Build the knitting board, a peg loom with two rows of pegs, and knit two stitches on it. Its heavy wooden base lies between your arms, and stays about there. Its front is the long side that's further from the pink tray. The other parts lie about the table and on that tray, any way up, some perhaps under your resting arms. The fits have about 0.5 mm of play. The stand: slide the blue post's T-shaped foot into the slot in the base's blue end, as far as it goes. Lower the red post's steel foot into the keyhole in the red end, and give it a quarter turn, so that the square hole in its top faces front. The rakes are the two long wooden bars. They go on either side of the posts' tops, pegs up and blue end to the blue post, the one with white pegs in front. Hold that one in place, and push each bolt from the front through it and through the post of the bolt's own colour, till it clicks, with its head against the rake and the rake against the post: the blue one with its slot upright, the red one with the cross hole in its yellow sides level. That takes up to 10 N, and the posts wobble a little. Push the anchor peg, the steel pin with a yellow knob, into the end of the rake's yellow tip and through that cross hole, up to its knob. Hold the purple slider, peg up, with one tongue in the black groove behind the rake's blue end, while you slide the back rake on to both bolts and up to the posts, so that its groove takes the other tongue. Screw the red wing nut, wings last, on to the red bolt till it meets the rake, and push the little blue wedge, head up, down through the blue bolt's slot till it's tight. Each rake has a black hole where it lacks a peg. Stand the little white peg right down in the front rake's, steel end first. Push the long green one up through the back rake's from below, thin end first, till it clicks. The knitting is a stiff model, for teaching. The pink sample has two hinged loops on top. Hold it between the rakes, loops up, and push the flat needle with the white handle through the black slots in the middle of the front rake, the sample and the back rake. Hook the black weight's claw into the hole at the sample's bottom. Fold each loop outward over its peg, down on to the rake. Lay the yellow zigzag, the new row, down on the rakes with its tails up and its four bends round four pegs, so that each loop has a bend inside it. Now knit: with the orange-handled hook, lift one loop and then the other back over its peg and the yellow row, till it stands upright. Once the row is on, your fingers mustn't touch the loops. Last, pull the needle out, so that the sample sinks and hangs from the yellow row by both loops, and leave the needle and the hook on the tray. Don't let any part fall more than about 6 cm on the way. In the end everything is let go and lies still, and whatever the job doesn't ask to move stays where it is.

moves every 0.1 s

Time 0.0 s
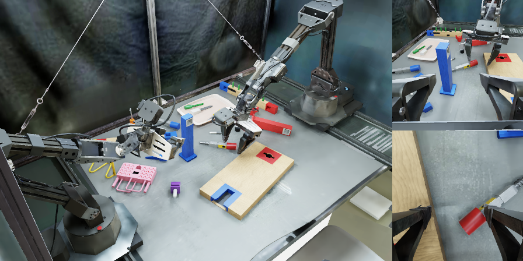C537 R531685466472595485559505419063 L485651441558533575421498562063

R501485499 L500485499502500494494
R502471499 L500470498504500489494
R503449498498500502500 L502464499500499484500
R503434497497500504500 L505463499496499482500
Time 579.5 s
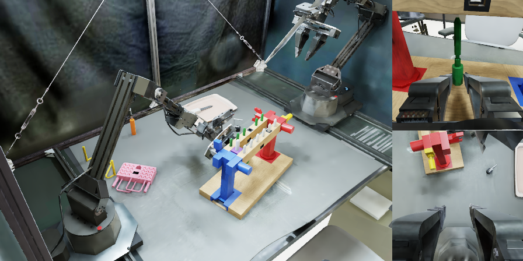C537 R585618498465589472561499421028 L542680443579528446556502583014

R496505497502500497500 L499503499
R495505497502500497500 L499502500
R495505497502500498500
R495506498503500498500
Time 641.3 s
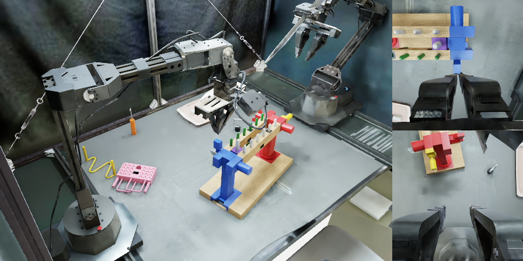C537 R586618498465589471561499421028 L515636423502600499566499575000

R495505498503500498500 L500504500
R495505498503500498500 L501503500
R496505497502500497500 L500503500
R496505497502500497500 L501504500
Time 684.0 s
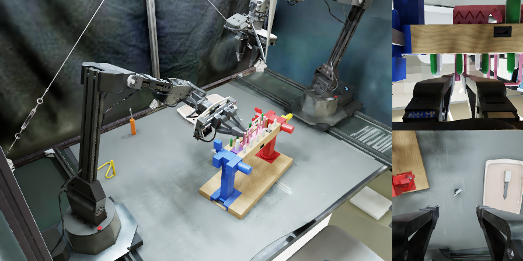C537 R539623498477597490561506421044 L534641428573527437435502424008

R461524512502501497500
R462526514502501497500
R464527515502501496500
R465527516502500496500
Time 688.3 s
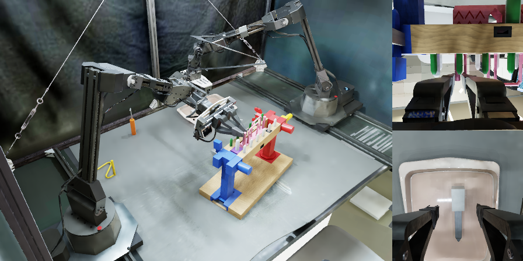C537 R500681530493600496558501419044 L534641428573527437435502424008

R501517500500504499500
R502517499500503499500
R501516499500504499500
R502516498500504499500
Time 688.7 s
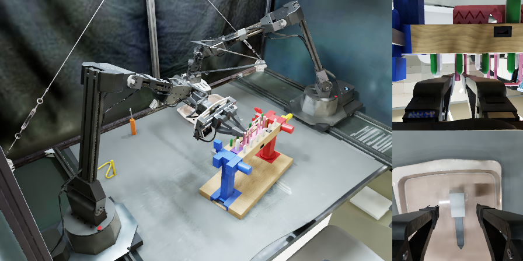C537 R500685530493600497554501416044 L534641428573527437435502424008

R502513497
R502513497
R501514499
R502514499
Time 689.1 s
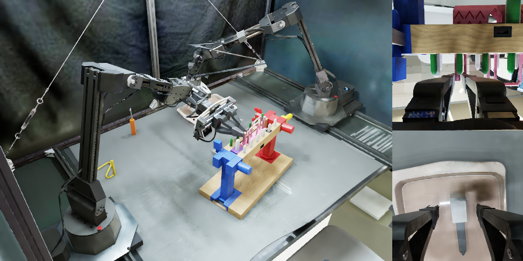C537 R500688530492600497553501415044 L534641428573527437435502424008

R502514499
R502510499
R502507499
R503506499
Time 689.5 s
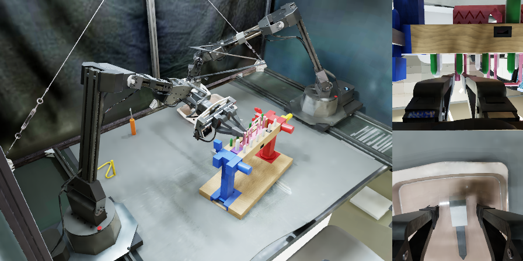C537 R500690530492600497553501415044 L534641428573527437435502424008

R502506499
R503506499
R503506499
R502506500
R502506499
R502505499
R502505499
R502505499
R502505499
R501503500
R501502499
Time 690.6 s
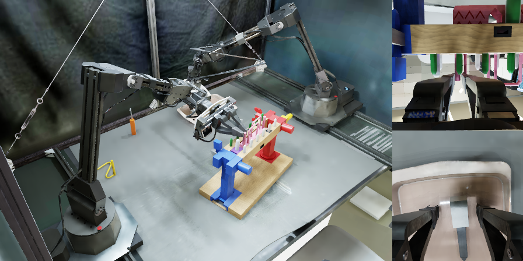C537 R500691529493600497553501415044 L534641428573527437435502424008

R501502500
hold
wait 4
R500501499499500499460
R500500500500500500460
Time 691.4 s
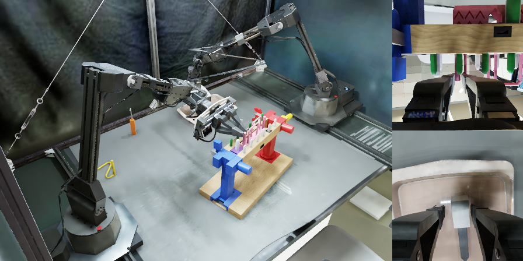C537 R501692529494600497553500415025 L534641428573527437435502424008

R499499500500500500471
R499499501500500500481
R499499501500500500482
R499498501500500500482
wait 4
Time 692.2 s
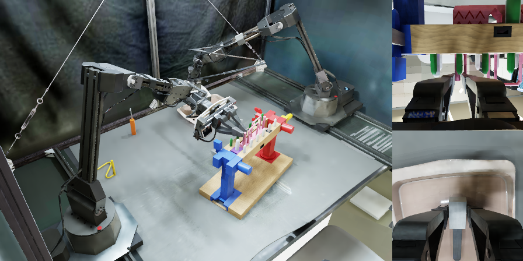C537 R501692529495600497553500415020 L534641428573527437435502424008

R499499501
R498500501
R498499501
R498498501
R498499501
R498499500
R498499501
R498499500
hold
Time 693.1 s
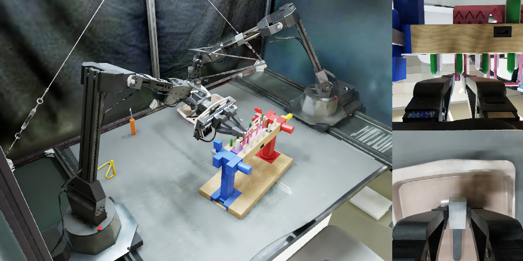C537 R501692529495600497553500415020 L534641428573527437435502424008

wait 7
R500488500
R500477500
R499459499
R496442498
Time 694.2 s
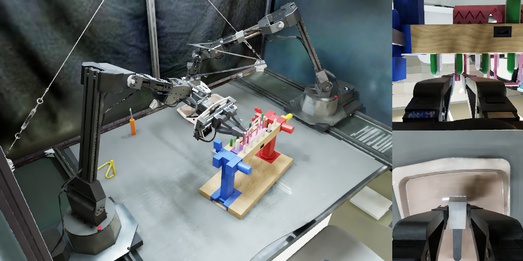C537 R501685529497600497553499415020 L534641428573527437435502424008

R495432493500498504490
R496429488500496504490
R499429478500493504490
R502432471500490504490
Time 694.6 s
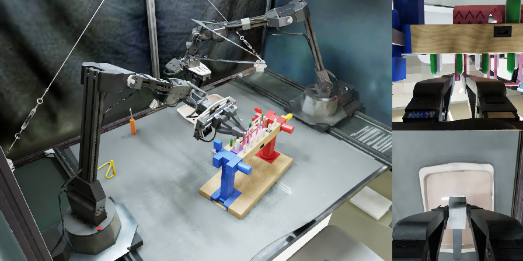C537 R500664525495600497556500417020 L534641428573527437435502424008

R505436464500487505490
R507438460500486505490
R511443456500485505490
R514446453500484505490
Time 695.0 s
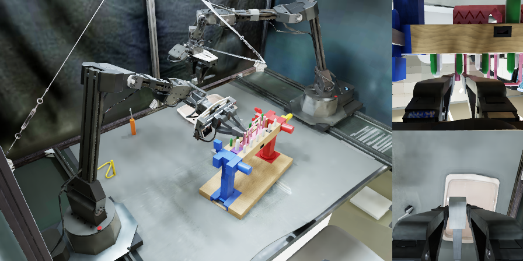C537 R502646512492600496569502428020 L534641428573527437435502424008

R517451450500482505490
R518453449500481506490
R518461454500482505490
R518468460500484505490
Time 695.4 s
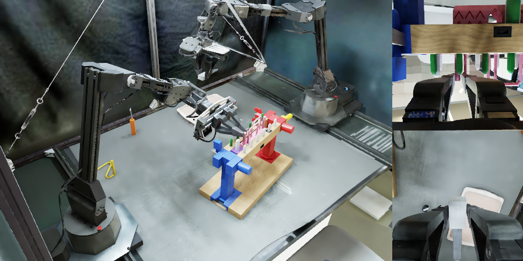C537 R507633495489599494583506445020 L534641428573527437435502424008

R517472464500486504490
R512480477500491503490
R513481476499490503490
R515481472499488504490
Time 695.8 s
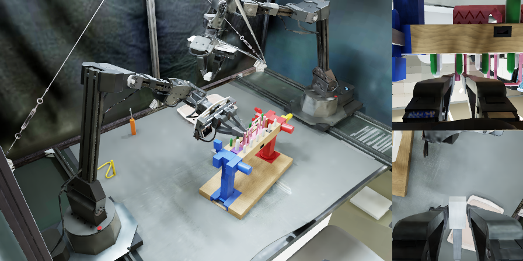C537 R511629485488599493589508456020 L534641428573527437435502424008

R519478466499486504490
R515482474500490503490
R516484474500490503490
R518484472499488503490
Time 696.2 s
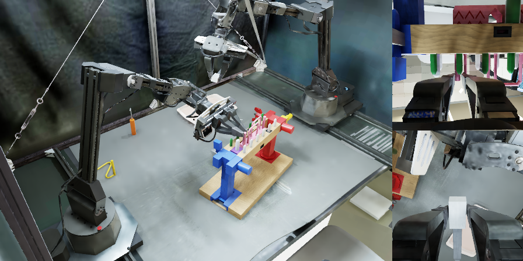C537 R516625475487599492594510468020 L534641428573527437435502424008

R521483468499486504490
R524483463499484504490
R525485463499484503490
R525486465499485503490
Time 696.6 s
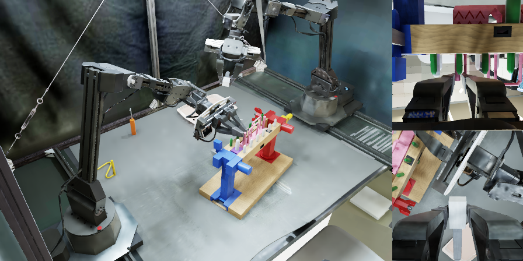C537 R523622463486598489598512486020 L534641428573527437435502424008

R526488467500485503490
R527490466500484503490
R527491467500485503490
R527493468499485502490
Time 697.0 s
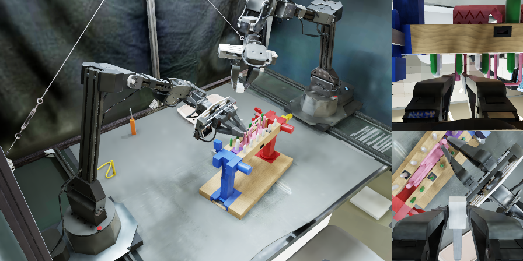C537 R531620451486598488599514504020 L534641428573527437435502424008

R528496468500485502490
R527498469500485502490
R528500468500485502490
R528503468500485501490
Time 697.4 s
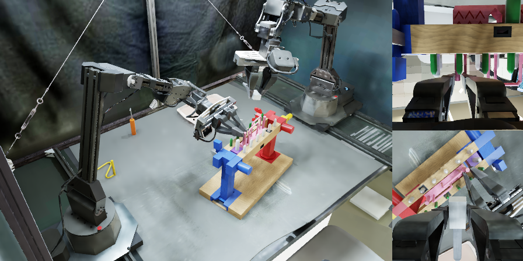C537 R541619440487598485596516521020 L534641428573527437435502424008

R528507469501485501490
R529510469502485500490
R530513469502485500490
R530514470502485500490
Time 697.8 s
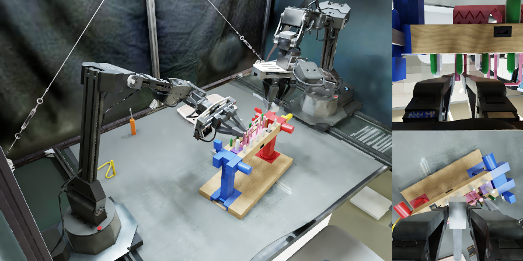C537 R550622430489598485591516538020 L534641428573527437435502424008

R519510480502490500490
R520513482502490500490
R522517480503488500490
R527520476503486500490
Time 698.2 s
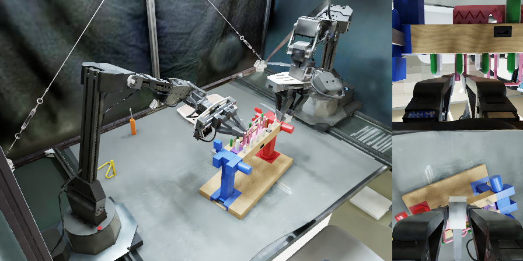C537 R557626422490598485585516550020 L534641428573527437435502424008

R523518482503490499490
R521521485504491498490
R521527485505490498490
R525533482506488498490
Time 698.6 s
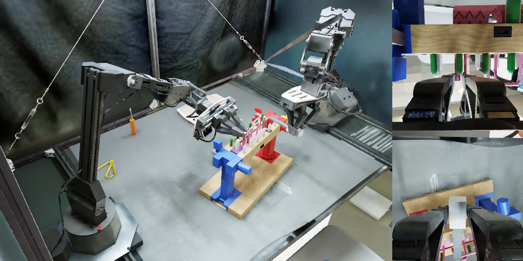C537 R564632416493599488579513560020 L534641428573527437435502424008

R521524486504490499490
R518528491505492499490
R514534494506492498490
R514539494507491498490
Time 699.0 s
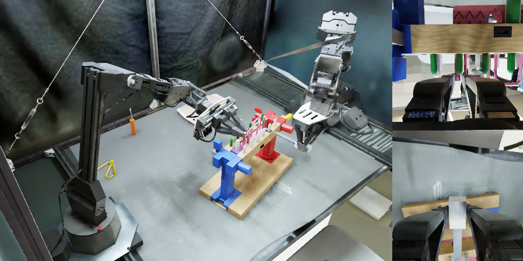C537 R569642412495600493572509569020 L534641428573527437435502424008

R510535498506493498490
R506531502506495498490
R501526505505496498490
R500523505504497498490
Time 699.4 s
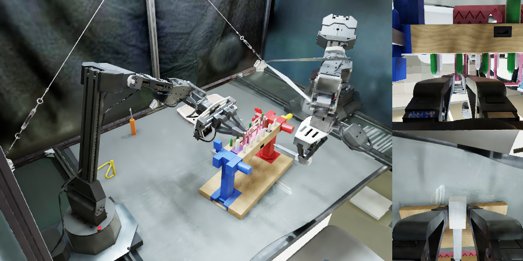C537 R570651412497600498568504574020 L534641428573527437435502424008

R500516504503498499490
R499513506503499499490
R497510507
R496510508
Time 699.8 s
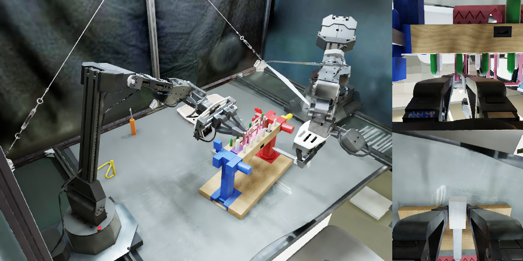C537 R570654412497600499567502575020 L534641428573527437435502424008

R494509509
R494508509
R495507509502500499490
R496504507
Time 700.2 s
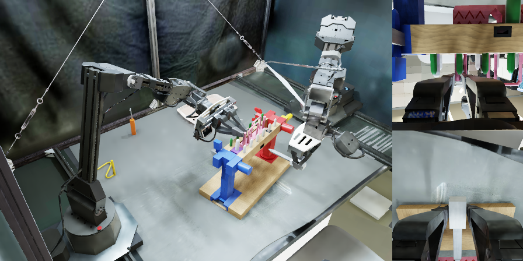C537 R568657414498600501567501574020 L534641428573527437435502424008

R498502506
R500502505
R500501504
R500501504
R501501503
R500501504
R500501504
R501501503
R500500503
R500501504
R500501503
R500501503
R500501503
R498501505
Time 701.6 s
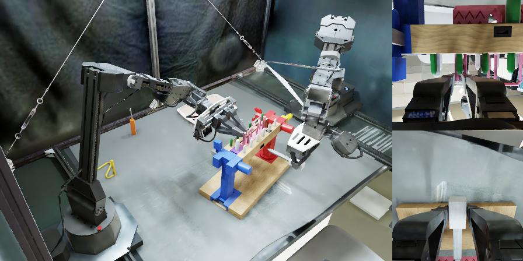C537 R568657415498600501567501575020 L534641428573527437435502424008

R496501508500499499490
R496501507
R498498505
R500495502
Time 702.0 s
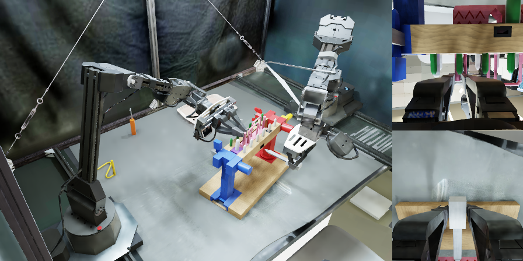C537 R567659416499600502566499575020 L534641428573527437435502424008

R501495502
R501495501
R501495502
R501495502
R501494501
R501495501
R501494501
R501494502
R501494502
R500495501
R500497501
R500497501
R500497501
R500497501
R501496501
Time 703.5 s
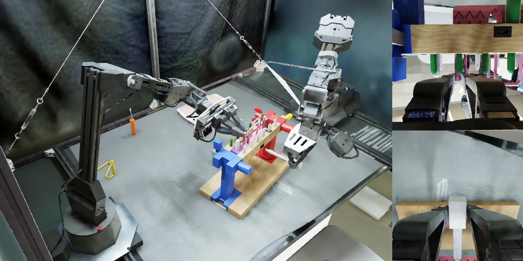C537 R567658416499600502566500575020 L534641428573527437435502424008

R500497501
R500497501
R500498501
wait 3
R500498501
hold
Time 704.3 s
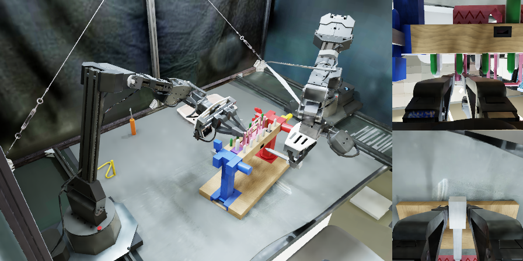C537 R567658417499600501566500575020 L534641428573527437435502424008

hold
R498500502
R495499504
R495500505
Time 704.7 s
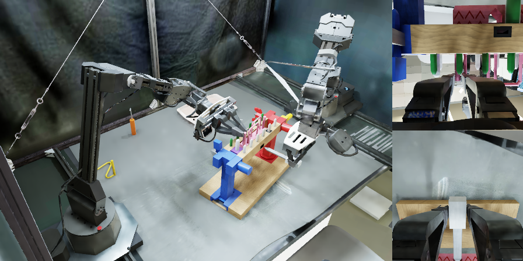C537 R566657417499600501566500575020 L534641428573527437435502424008

R496500503
hold
hold
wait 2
R498500502
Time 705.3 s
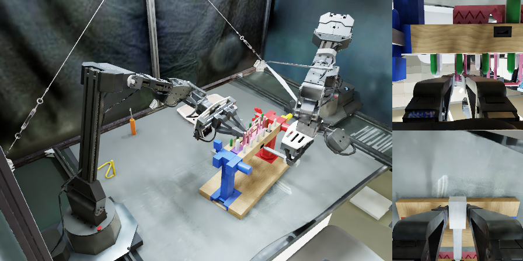C537 R565657418499600501566500575020 L534641428573527437435502424008

R496501504
R495500505
R494500505
R493500505
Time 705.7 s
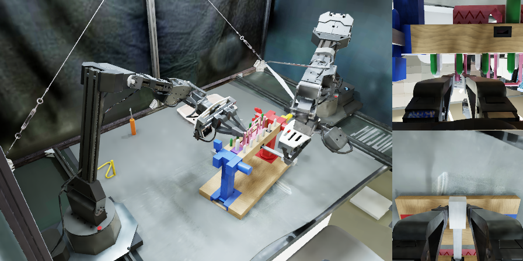C537 R564657419499600501566500575020 L534641428573527437435502424008

R494501505
R496500504
R498500502
hold
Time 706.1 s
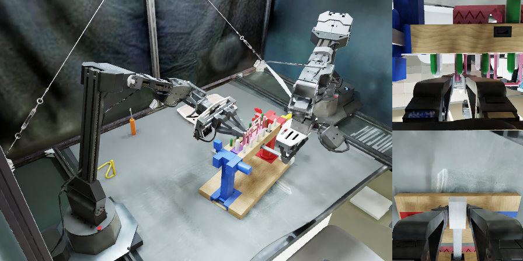C537 R562657420499600501566500575020 L534641428573527437435502424008

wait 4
R497500502
R496501504
R495500505
R494499506
R493500506
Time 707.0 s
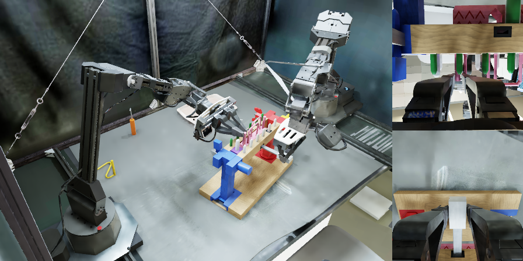C537 R561657422499600501566500575020 L534641428573527437435502424008

R493500506
R495501504
R498500502
hold
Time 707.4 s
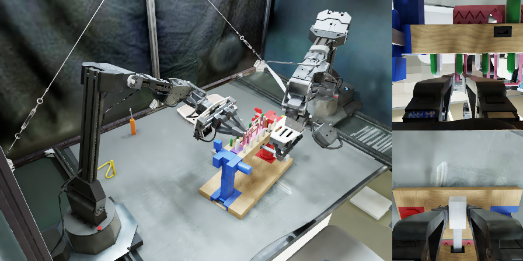C537 R559657423499600501566500575020 L534641428573527437435502424008

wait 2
R497501503
R495501504
R494500505
R494500506
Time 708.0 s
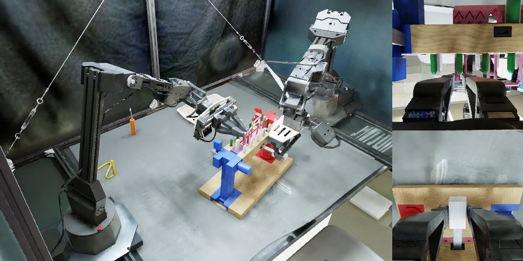C537 R558657424499600501566500575020 L534641428573527437435502424008

R494501505
R494501505
R496501505
R495501503
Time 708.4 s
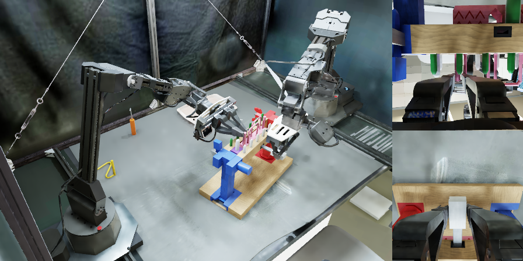C537 R558657425499600501565500576020 L534641428573527437435502424008

R496501503
R495501504
R495501504
R495501504
R495500504
R496501503
R496500503
R496501503
R496502503
R496501503
R496501503
R496501503
R496501504
R496501503
R496500503
R496501503
R496501503
R496501503 L499500499
R496501503 L499499499
R496501503 L499500500499500500518
R496501503 L499499500500500500518
R497501502 L499499500500500500513
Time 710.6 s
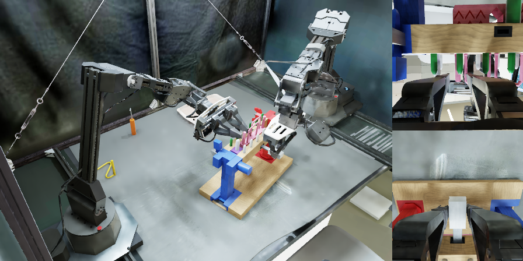C537 R556657426498600501566500575020 L534641428573527437435502424023

hold
R504501498
R505501497
R504501498
R504501498
R504501498
R504501498
R503501498
R504501497
R504501497
R504501498
R504501497
R504501498
R504501498
R504501498
R504501498
R504501498
R503501498
R503501499
R503501498
R503501499
R503501499
R502500498
R503500498
R503501499
R503500498
R502500498
R500500500
R498501502
R495500504
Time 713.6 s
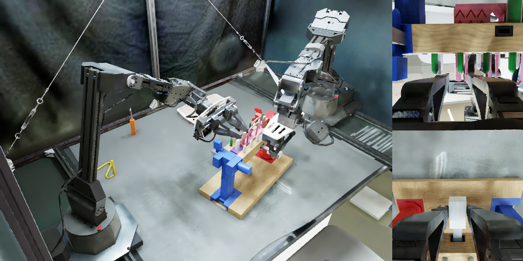C537 R555657426498600501566500575020 L534641428573527437434502425024

R497501504
R494500505
R492500506
R492500506
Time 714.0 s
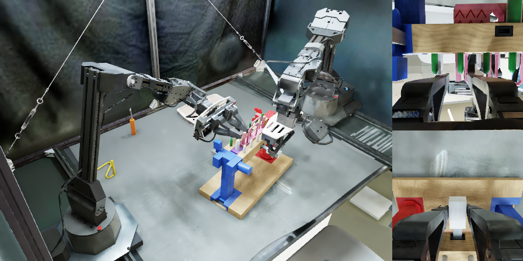C537 R555657427498600501565500576020 L534641428573527437434502425024

R493500505
R496501503
R498500502
R497500502
R498501503
R497500502
R498500502
R497500502
R497500502
R497500502
R498500501
R497500502
R497500502
R497500502
R497500502
R498500501
R495500504
R493499506499501500490
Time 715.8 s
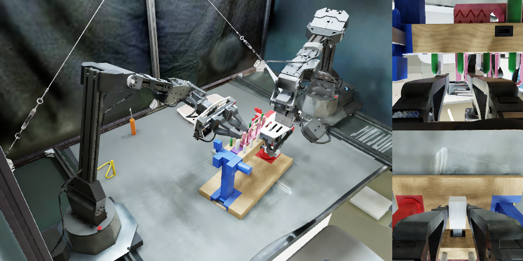C537 R554657428498600501565500576020 L534641428573527437434502425024

R491499507
R490500508
R492500507
R494501505
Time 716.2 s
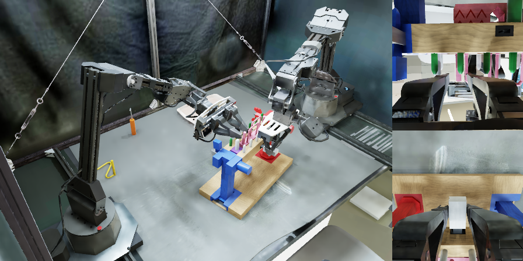C537 R553657429499600499565501576020 L534641428573527437434502425024

R493500505
R493501505
R493501505
R493501505
R493501505
R493501505
R494501504
R497501502
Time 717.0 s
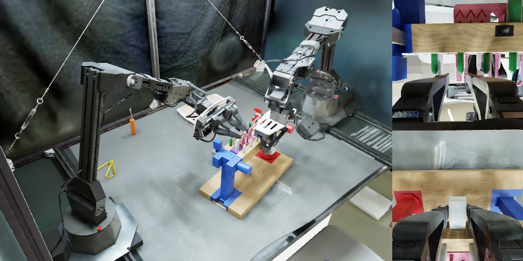C537 R551657430499600500566501575020 L534641428573527437434502425024

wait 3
R502501499
R503500499
R503501499501499500517
R502501499501499500517
R503500499501500500514
